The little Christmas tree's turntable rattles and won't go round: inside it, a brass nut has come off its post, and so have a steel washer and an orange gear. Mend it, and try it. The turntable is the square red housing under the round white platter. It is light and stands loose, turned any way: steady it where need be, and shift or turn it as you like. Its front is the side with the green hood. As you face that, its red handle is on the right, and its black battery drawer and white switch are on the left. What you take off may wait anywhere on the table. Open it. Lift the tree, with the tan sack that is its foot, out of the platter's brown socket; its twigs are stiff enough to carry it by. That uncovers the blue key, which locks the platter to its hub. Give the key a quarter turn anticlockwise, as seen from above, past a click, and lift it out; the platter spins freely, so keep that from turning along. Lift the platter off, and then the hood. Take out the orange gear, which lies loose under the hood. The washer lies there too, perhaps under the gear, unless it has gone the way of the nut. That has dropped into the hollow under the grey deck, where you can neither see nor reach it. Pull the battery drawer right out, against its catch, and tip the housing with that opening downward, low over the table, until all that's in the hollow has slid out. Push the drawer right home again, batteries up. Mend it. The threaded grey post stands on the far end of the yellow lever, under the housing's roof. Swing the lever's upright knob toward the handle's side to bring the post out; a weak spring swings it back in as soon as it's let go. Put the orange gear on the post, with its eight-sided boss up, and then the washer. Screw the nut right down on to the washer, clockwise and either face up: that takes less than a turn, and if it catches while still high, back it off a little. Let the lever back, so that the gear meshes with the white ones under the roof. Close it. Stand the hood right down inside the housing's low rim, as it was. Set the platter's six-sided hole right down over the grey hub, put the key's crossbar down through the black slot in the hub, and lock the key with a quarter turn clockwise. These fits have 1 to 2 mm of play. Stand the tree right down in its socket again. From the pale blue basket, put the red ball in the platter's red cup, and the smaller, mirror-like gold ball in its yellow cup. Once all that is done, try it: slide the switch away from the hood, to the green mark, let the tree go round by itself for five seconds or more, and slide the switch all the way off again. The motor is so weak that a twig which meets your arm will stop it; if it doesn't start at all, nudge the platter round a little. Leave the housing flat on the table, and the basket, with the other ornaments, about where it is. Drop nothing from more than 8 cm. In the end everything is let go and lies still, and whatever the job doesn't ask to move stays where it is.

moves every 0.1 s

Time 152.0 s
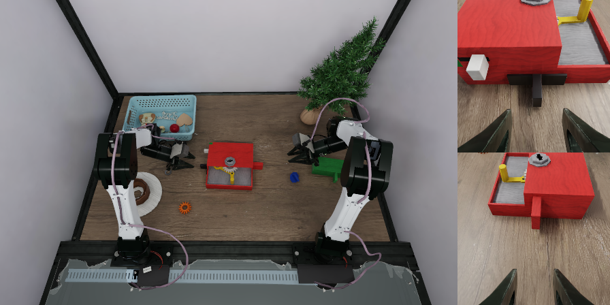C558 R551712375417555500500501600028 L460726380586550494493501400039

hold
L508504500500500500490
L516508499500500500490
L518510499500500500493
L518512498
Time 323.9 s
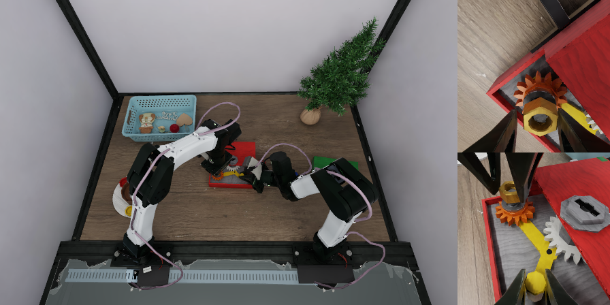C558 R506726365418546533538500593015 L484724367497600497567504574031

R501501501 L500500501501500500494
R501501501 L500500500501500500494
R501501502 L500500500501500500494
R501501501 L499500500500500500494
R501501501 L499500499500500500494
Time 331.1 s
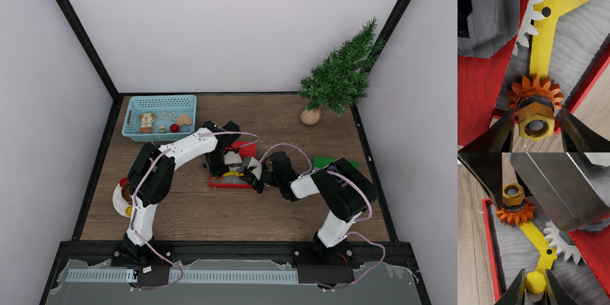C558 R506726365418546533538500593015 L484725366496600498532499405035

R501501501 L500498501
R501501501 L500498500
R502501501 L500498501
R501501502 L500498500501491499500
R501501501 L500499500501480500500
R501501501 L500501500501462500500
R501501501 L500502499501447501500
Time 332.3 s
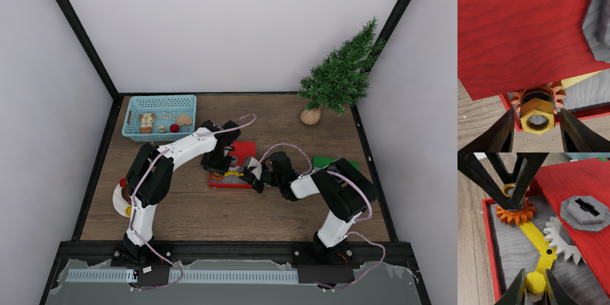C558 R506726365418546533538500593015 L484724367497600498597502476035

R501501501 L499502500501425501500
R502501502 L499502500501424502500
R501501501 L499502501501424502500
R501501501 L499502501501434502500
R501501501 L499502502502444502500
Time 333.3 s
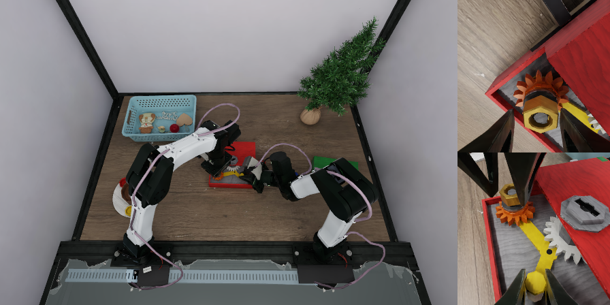C558 R506726365418546533538500593015 L484724367498600497567503574035

R501501501 L499502502
R501501501 L499502502
R501501501 L499502502
R501501502 L498502502
R501501501 L498502501
R502501502 L498502501
R501501502 L498502501
R502501502 L498502501
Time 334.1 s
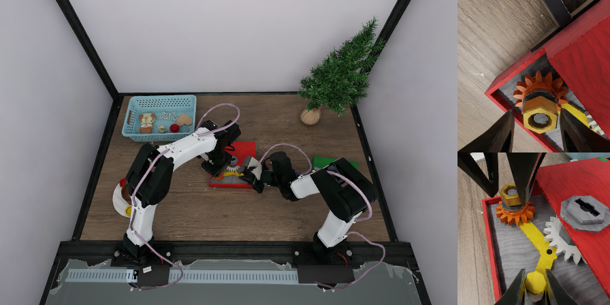C558 R506726365418546533538500593015 L484724367498600498566503575035

R501501501 L498502500
R501501501 L499502500
R501501501 L499502500
R502501501 L499502500
R501501502 L499502499
R501501501 L500501500
R502501502 L500500501500500499500
R502501502
R501501501 L500499502501500497500
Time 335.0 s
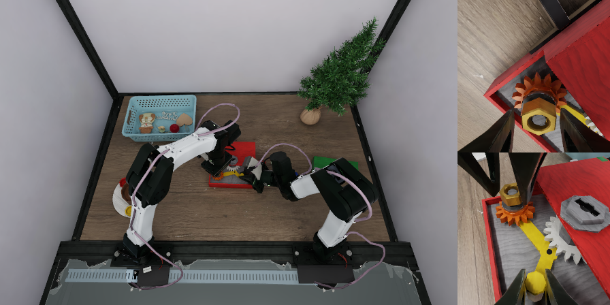C558 R506726365418546533538500593015 L484724367498600499566502575035

R501501501
R501501501
R501501502 L498499499
R502501501 L497498498
R502501501 L498498497
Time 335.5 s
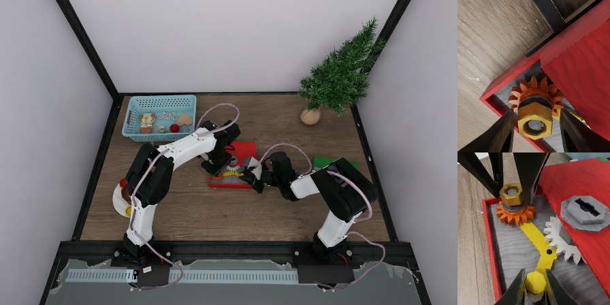C558 R506726365418546533538500593015 L484725368499600499566501575035

R501501501 L499497498
R501501502 L501496498
R501501501 L502497499
R502501501
R502501501
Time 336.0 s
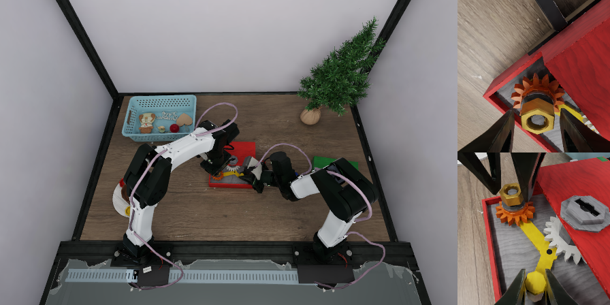C558 R506726365418546533538500593015 L484724368500600499566500575035

R501501501
R501501501
R502501502
R502501502 L500501500500500501495
R501501501 L500501500500500501495
R501501501 L500501500500500501494
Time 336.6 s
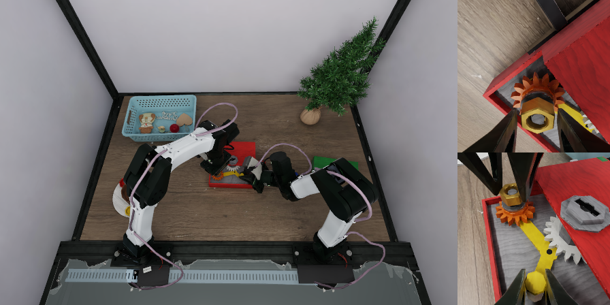C558 R506726365418546533538500593015 L484724368501600499566500575031

R502501501 L500501500500500501494
R502501502 L500501500500500501494
R501501502 L500501500500500500494
R501501501 L500501501500500500494
R501501502 L500501501500500500494
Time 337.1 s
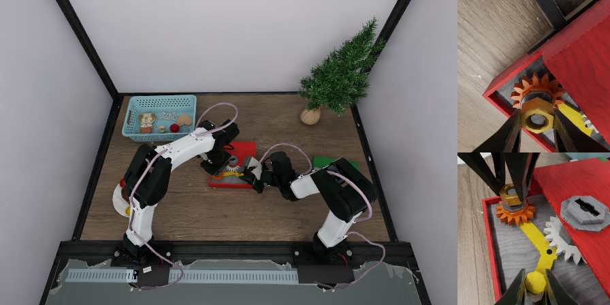C558 R506726365418546533538500593015 L484724368501600499566500575024

R502501502 L500501500500500500495
R502501502 L500501500500500501495
R501501501 L500501500500500501507
R501501501
R502501502
R502501502
R501501501
R501501501
R502501502
R502501501
R501501501
R501501501
R501501501
R501501501
R502501502
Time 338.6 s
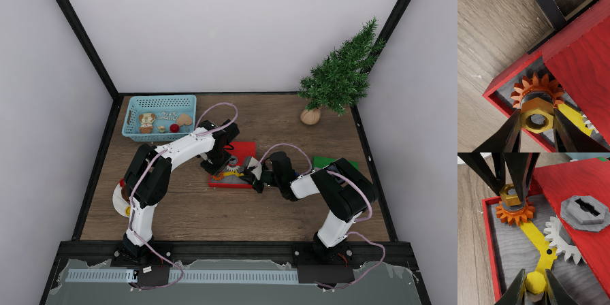C558 R506726365418546533538500593015 L484724368500600499566500575024

R502501502 L500501501500507500500
R501501502 L500501501500513500500
R501501502 L500501501500526500500
R502501502 L500501501500537500500
R502501501 L500501501501544500500
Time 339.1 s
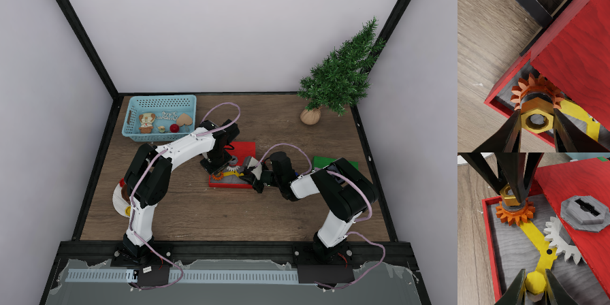C558 R506726365418546533538500593015 L484724368500600499580500559024

R501501501 L500501500501548500500
R502501502 L500502500501550500500
R502501501 L500502500500552500500
R502501502 L500502500500552500500
R502501502 L500502500500552500500
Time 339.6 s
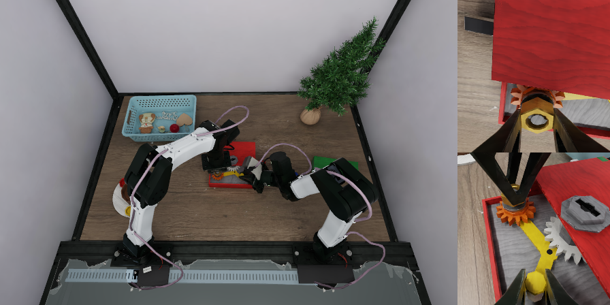C558 R505726365418546533537500593015 L484724368500600499600501508024

R502501502 L500502499500552500500
R502501502 L500502499500552500500
R502501502 L500502499500553500500
R502501502 L500502499500553500500
R502501502 L500502499500553500500
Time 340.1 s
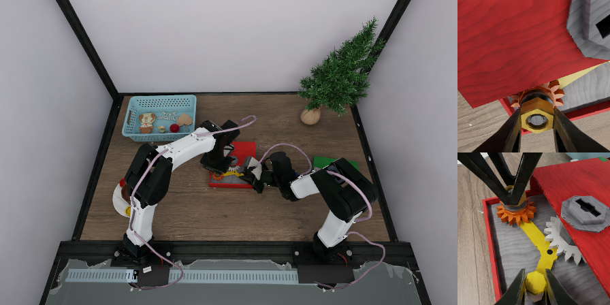C558 R505726365418546533537500593015 L484724367499600499588500453024

R502501502 L500503499500552499500
R502501502 L501503499500553499500
R502501502 L501503499500553499500
R502501502 L501503498500546499500
R502501502 L501503498500539499500
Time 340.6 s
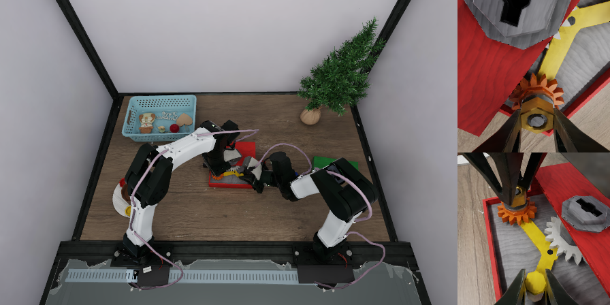C558 R505726365418546533537500593015 L484724367498600499550500413024

R502501502 L501503498500527498500
R502501502 L501502498500517498500
R502501502 L501502498500510498500
R502501502 L501502498500506498500
R502501502 L501502498500504498500
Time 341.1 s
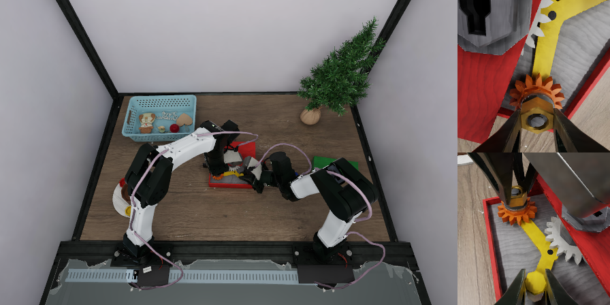C558 R505726365418546533537500593015 L484725367498600500534500406024

R502501502 L501502498500503498500
R502501502 L501502498
R502501502 L501502498
R502501502 L501502498
R502501502 L501502498
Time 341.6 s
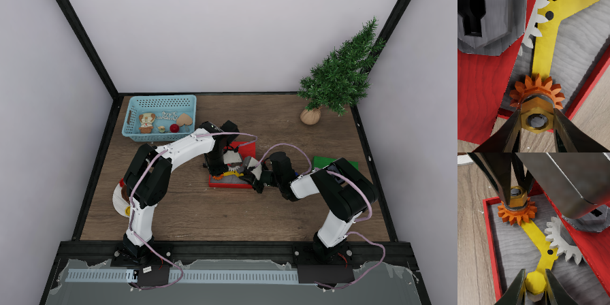C558 R505726365418546533537500593015 L484725367499600501532501405024

R502501502 L501502498
R502501502 L500502498
R502501502 L500502498
R502501502 L500502498
R502501502 L500502498499500500514
R502501502 L500502498498500500511
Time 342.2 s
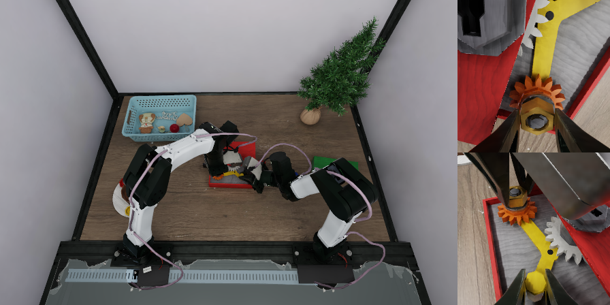C558 R505726365418546533537500593015 L484725367499600501532501405031

R502501502 L500501498498500500507
R502501502 L502498500
R502501502 L502498500
R502501502 L501498501
R502501502 L501497501
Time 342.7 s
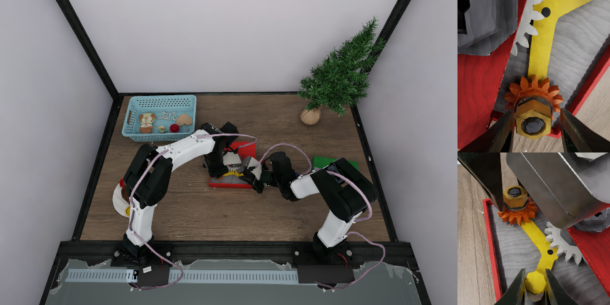C558 R505726365418546533537500593015 L484726366499600499532500405035

R502501502 L502496502
R502501502 L502495502
R502501502 L501497502
R502501502
R502501502
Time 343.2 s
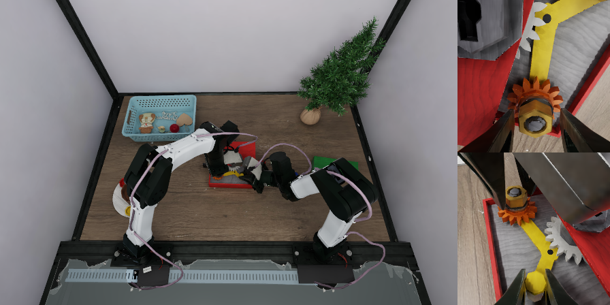C558 R505726365418546533537500593015 L484725367500600500531500405035

R502501502
R502501502
R502501502
R502501502
R502501502
R502501502
R502501502
R502501502 L500500500501490500500
R502501502 L500500500501480500500
R502501502 L500500500500460500500
R502501502 L499500500500445500500
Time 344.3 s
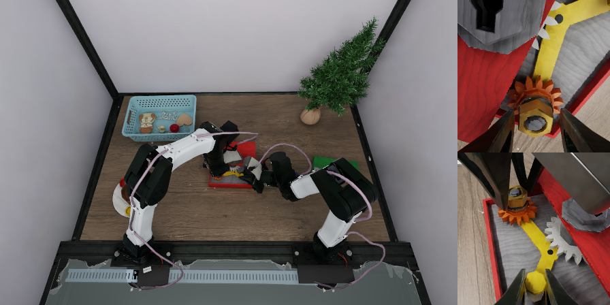C558 R505726365418546533537500593015 L484725367500600499548500412035

R502501502 L499500500500434500500
R502501502 L500500500500428500500
R502501502 L500500500500425500500
R502501502 L500499500500423500500
R502501502 L500500500500422500500
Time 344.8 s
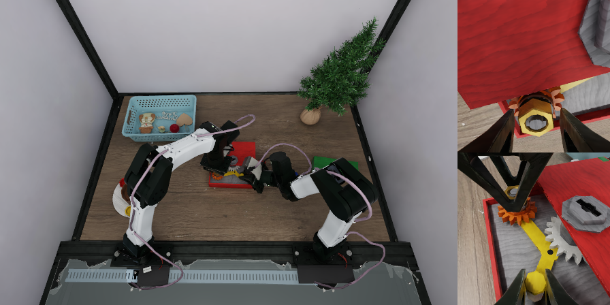C558 R505726365418546533537500593015 L484725367500600499596500473035

R502501502 L500500500500422500500
R502501502 L500500500500422500500
R502501502 L499500500500422500500
R502501502 L499500500500432500500
R502501502 L499500501500442500500
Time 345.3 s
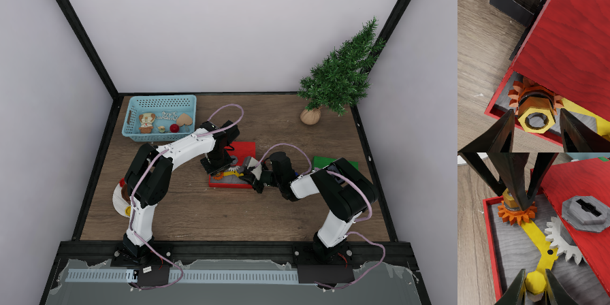C558 R505726365418546533537500593015 L484725368501600499585500553035

R502501502 L499500501500460501500
R502501502 L499500501501475501500
R502501502 L499500501501486501500
R502501502 L498500500501492501500
R502501502 L498500500501494501500
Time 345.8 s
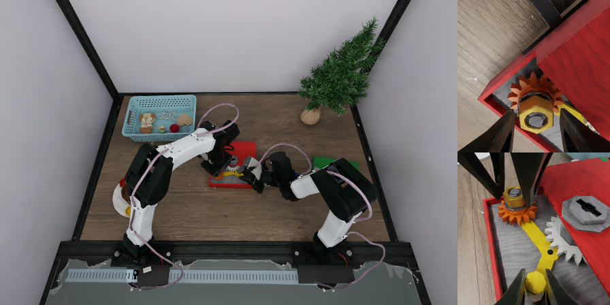C558 R505726365418546533537500593015 L484725368501600499569500573035

R502501502 L498500500501496501500
R502501502 L498500500501497501500
R502501502 L498500500
R502501502 L498500500
R502501502 L498500500
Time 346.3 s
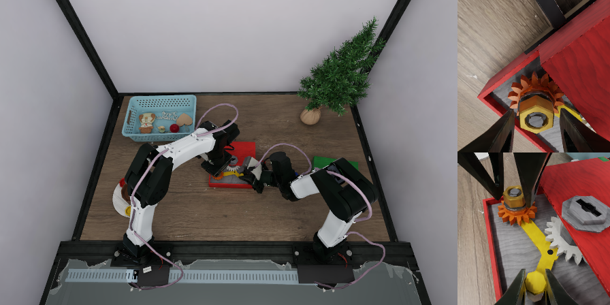C558 R505726365418546533537500593015 L484725368501600499566500575035

R502501502 L498500500
R502501502 L498500500
R502501502 L498500499
R502501502 L498500499
R502501502 L499500498
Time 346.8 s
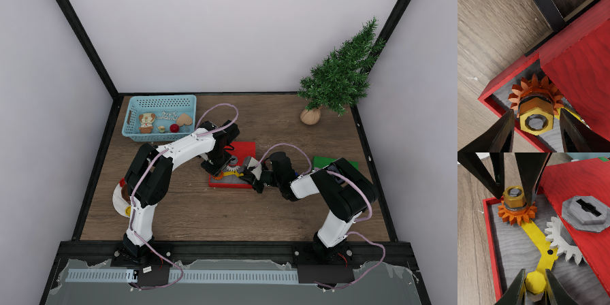C558 R505726365418546533537500593015 L484725368500600500566500575035

R502501502 L499500498
R502501502 L499500498
R502501502
R502501502
R502501502
